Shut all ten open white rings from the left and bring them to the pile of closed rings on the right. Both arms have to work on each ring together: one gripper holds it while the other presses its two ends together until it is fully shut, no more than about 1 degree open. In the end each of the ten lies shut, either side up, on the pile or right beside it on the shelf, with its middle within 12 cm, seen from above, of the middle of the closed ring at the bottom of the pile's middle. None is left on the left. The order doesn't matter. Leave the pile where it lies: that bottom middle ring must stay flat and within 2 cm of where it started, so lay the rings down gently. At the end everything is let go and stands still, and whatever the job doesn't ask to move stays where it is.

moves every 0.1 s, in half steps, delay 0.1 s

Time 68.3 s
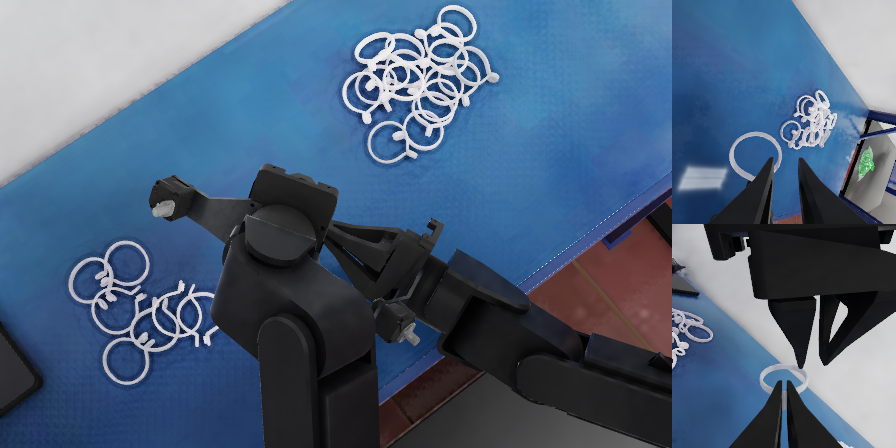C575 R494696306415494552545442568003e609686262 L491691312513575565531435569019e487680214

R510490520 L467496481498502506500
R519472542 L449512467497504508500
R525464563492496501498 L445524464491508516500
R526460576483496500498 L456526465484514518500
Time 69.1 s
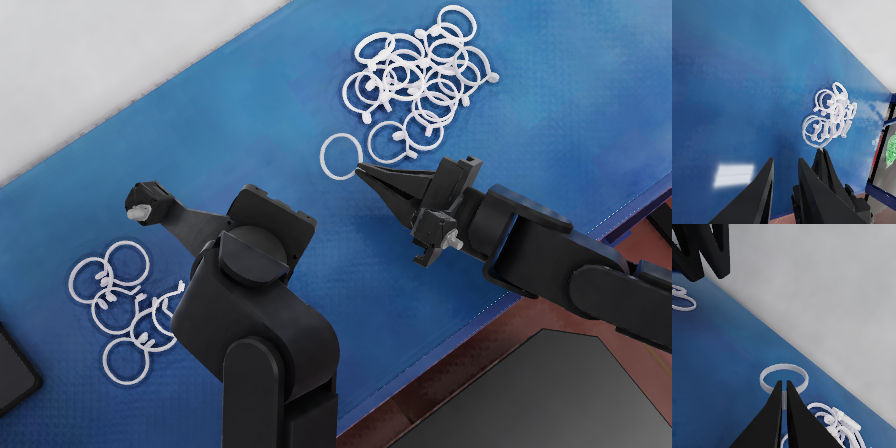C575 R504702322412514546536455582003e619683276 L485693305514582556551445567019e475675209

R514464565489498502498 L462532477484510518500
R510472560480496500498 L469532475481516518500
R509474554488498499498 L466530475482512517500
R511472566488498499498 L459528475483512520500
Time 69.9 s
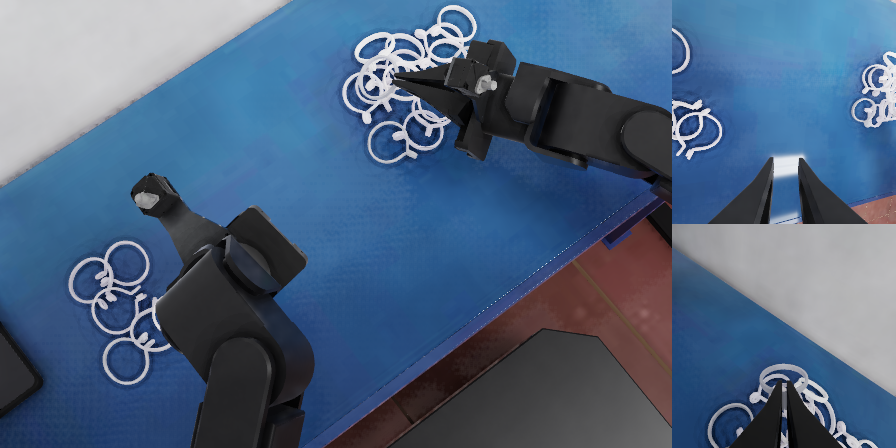C575 R513702343413534535529479593003e624677293 L480699298507591541574468559019e462666207

R511498558484498495498 L463528475484512518500e454462501
R513496567486500495498 L459530475484510518500e453460503
R510506560476496495498 L459530472482514521500
R510506557484498495498 L462530474484510518500
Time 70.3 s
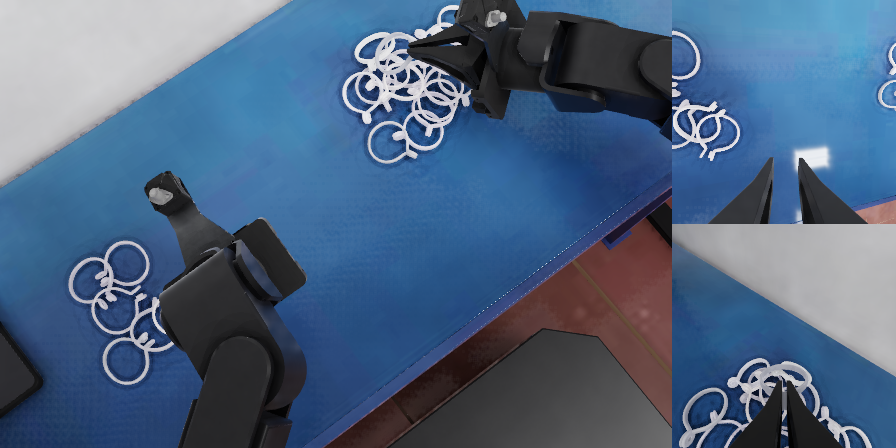C575 R517705353414545525525494597003e624673302 L478703295502594533583480552019e456661208

R514508568492502497498 L465530474482512517500
R511518558491498498498 L462530474483514520500
R507522550491500498498 L458528476484510518500
R503522542 L458530476484510518500e468464509
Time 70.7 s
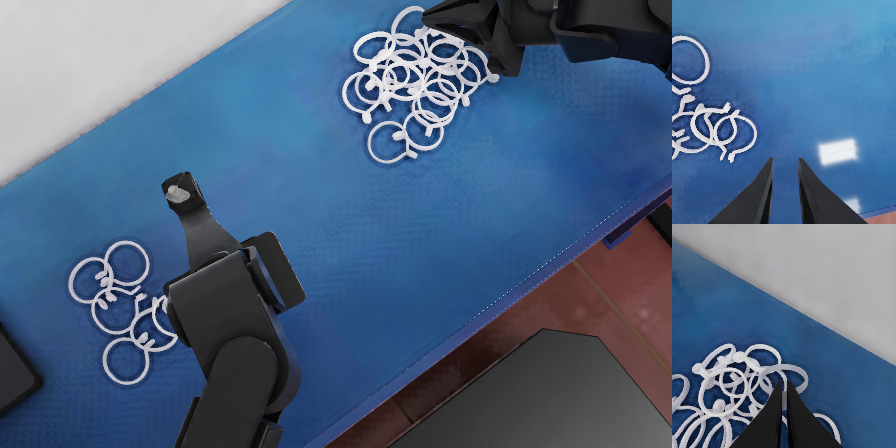C575 R522710366417550523526500596003e622669309 L476707292497597525590492543019e453657210

R496526522 L461530479484510518500e469462515
R493530510 L460526480485508516500
R487518500 L465530487492502511500
R481504496 L467534491494498508500
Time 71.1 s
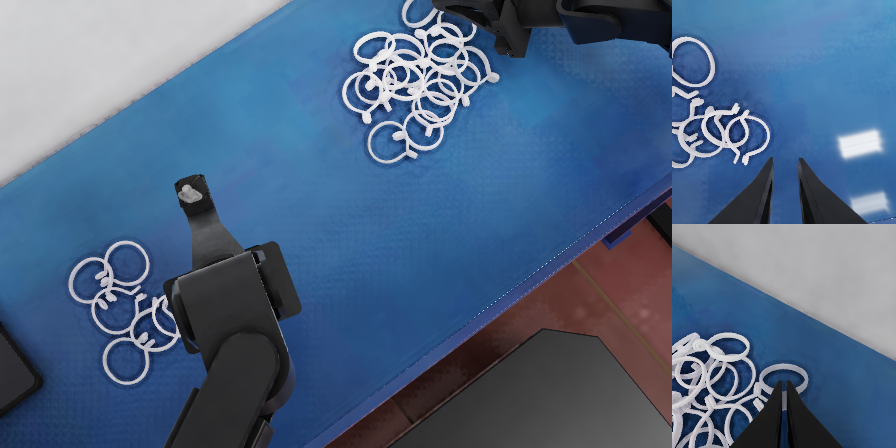C575 R524714371416549524528501596003e620667313 L474711291492598520593501536019e450654212

R483506490 L469534492494496505500
R482506487 L474532491495496504500
R482508487 L477526490495496504500e493492502
R482508487 L483526490496496502500e495494504
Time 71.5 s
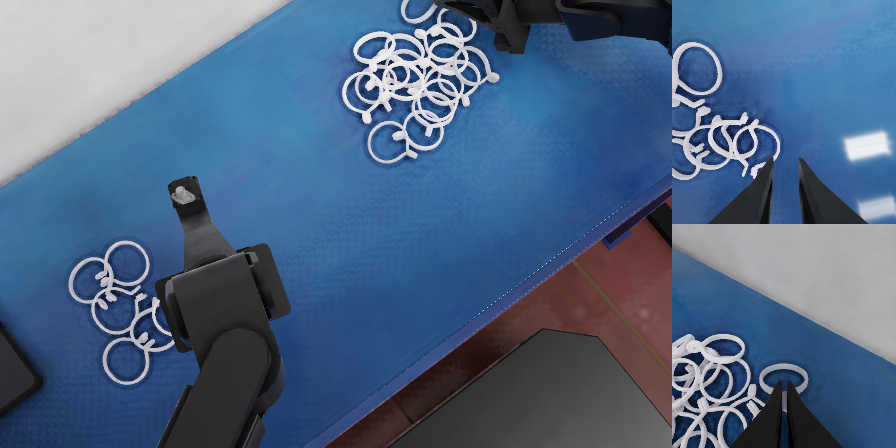C575 R524714372416548524528500596003e620667313 L473714291491598520593501536019e450654213

R484508485 L480526490495498506500
R482506484 L474522495496496505500
R482504484 L476520495495496504500
R485504486 L481516496496496502500
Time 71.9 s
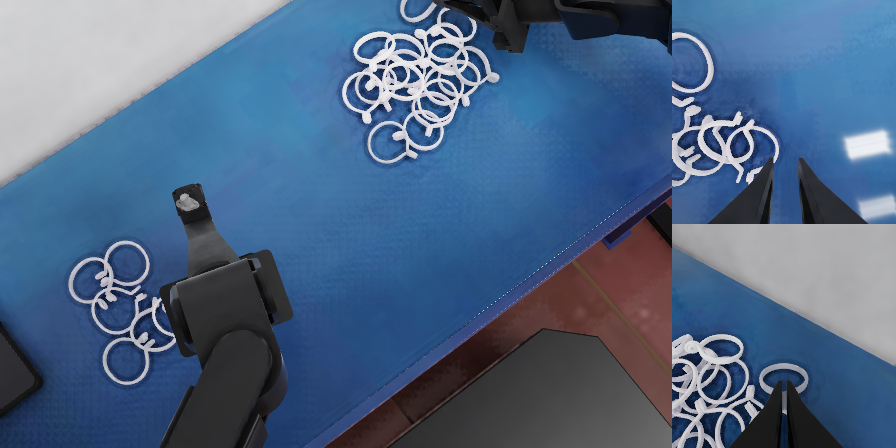C575 R523714372416549524527500596003e619667313 L472716290490598519593503536019e450654213

R485504486 L484510498
R487504488 L485508496
R488502489 L485508496
R492502491 L485508496
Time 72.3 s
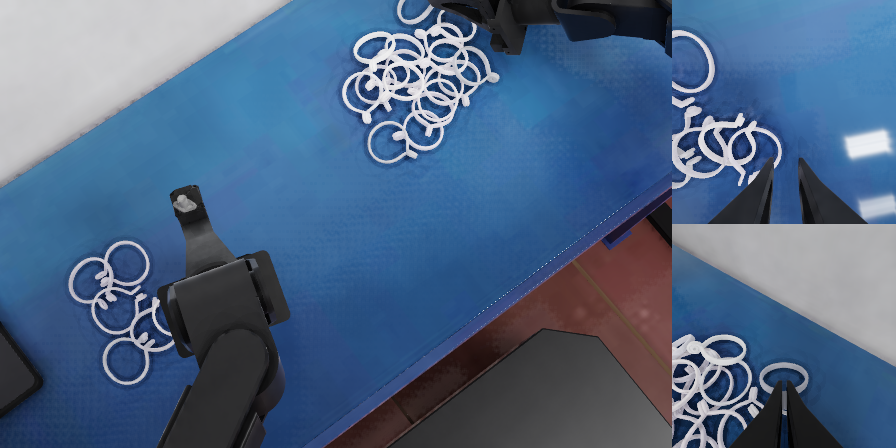C575 R522714371416548523526500596003e619667313 L471717290490598519593503536019e450654213

R498502496 L487506498
L493502500
L496500499
L496500499
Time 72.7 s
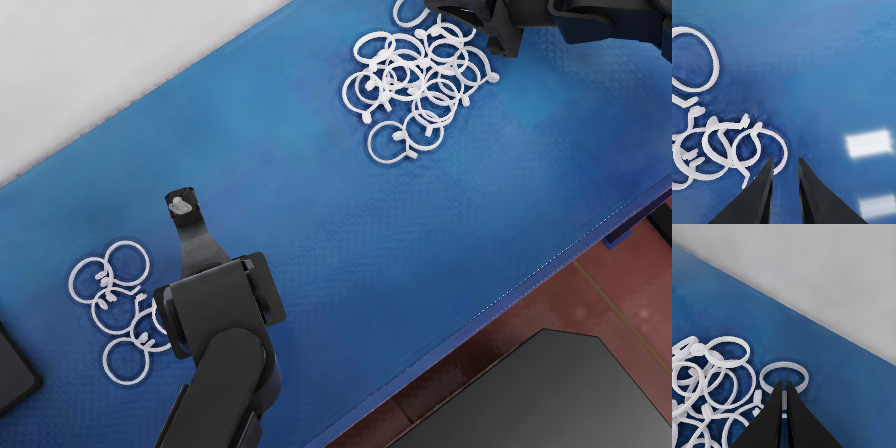C575 R522714370416549523526500597003e619667313 L470718290489598518593504537019e450654213

L494500501
hold
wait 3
R498500499500500500516 L500508500
R498500499500500500516 L500514500
